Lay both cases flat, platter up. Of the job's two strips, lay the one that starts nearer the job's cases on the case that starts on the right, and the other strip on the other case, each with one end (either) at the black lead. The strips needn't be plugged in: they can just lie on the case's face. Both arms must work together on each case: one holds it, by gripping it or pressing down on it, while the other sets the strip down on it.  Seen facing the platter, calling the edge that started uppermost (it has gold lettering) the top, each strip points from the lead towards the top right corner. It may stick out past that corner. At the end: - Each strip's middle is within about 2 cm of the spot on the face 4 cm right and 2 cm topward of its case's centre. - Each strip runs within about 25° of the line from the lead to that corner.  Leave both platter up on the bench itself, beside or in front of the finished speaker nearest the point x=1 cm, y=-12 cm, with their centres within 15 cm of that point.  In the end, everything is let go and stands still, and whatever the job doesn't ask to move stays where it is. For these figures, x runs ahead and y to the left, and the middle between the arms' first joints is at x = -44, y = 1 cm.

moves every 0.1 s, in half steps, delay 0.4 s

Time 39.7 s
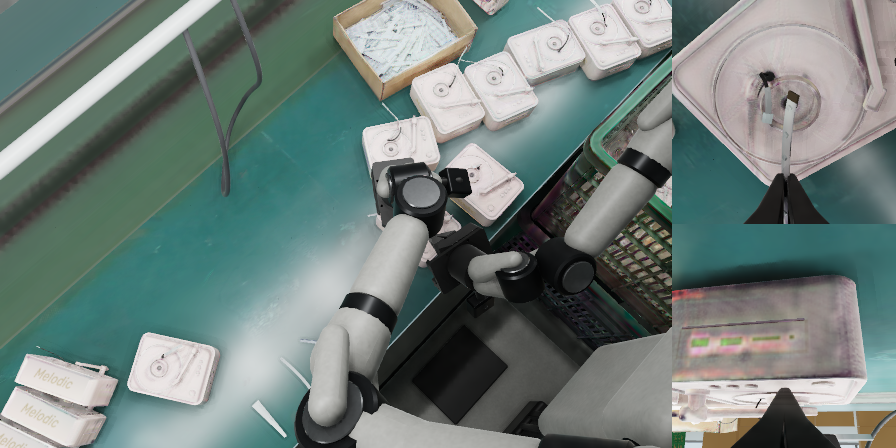C573 R541737318460573556418500442000e619657343 L526734328500600499516499401002e508650247

R507508493 L506512503
R507506495 L506512503
R507506495 L506512503
R507506493 L506510501
R507508493e492496499 L506504503
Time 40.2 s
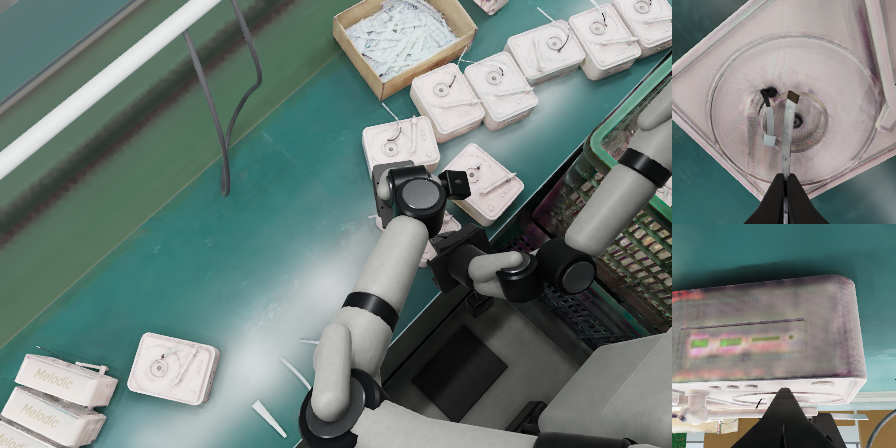C573 R541737318460573556418499442000e619657343 L526736328500600499516499401002e508652247

R507506495e492496499 L504502502
R507506495 L504502502
R507508493 L504502502
R507508495 L504502502
R507506493 L504502502
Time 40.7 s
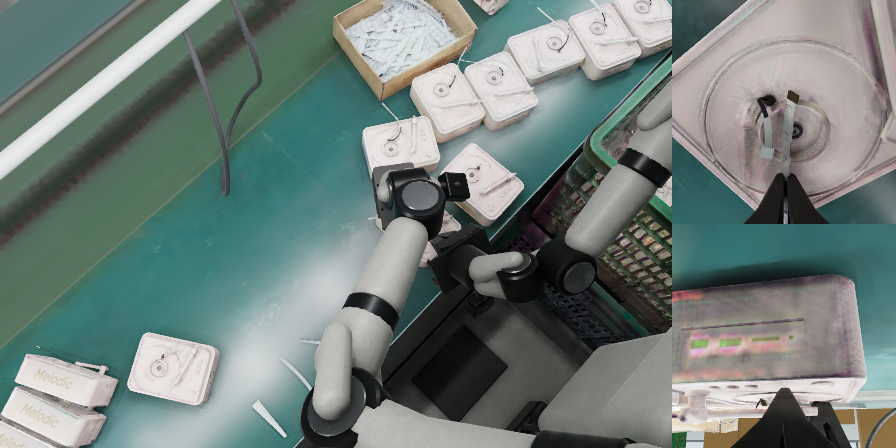C573 R541737318460573556418499442000e619657343 L526738328500600499516499401002e509653247

R507506495 L504502502
R505506494 L504502502
R505506492
R507508493
R507508493
R507506495
R507506493
R507508493 L504498500500502500523
R507508493 L504494500500502498523
R507508493 L498466498502500498517
R507506495 L493438493
R507506495 L486436495
R504492498 L468448481
R504478502 L456460457
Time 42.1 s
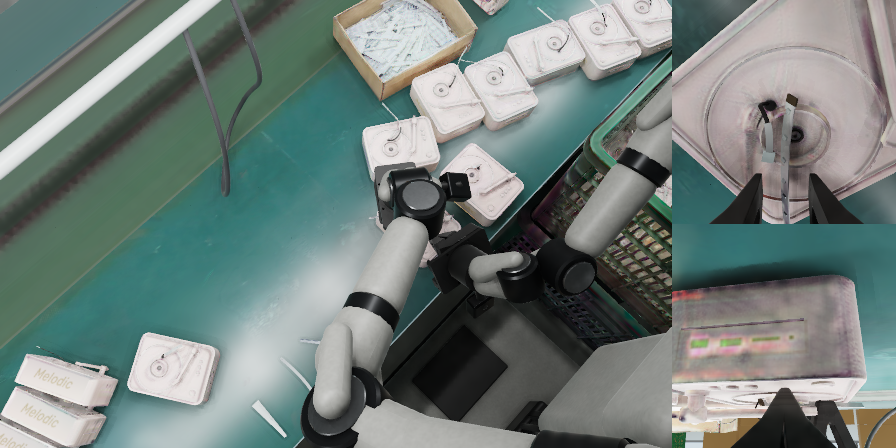C573 R541737318460573556418499442000e618656343 L527737328500600500514500401023e508651246

R501464508500496498500 L448462444
R494468515 L461472468
R510462523 L465474468
R528456521 L464472458
R538448524 L448466444
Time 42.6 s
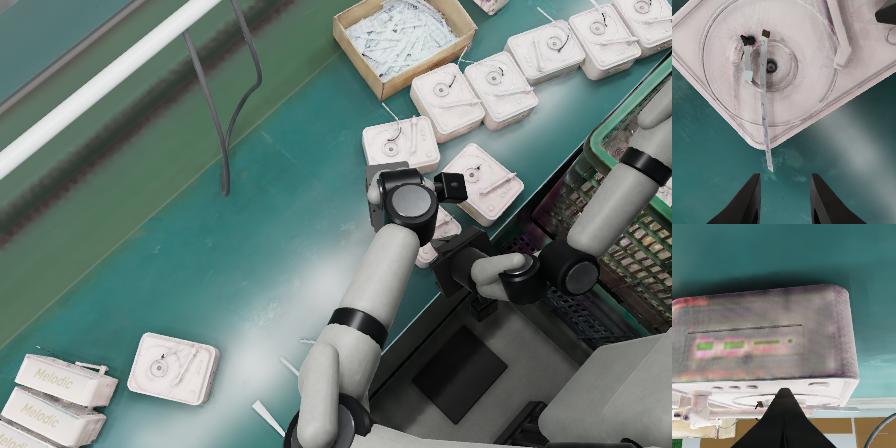C573 R542736316461575553420500441000e620654344 L520726322500600501515501401023e505644239

R517460526 L457474465
R521474528 L472488463500504502500
R531482531 L477496449500510500500
R546486537502500502500e545450497 L463500430500508500500
R523484531 L469498454
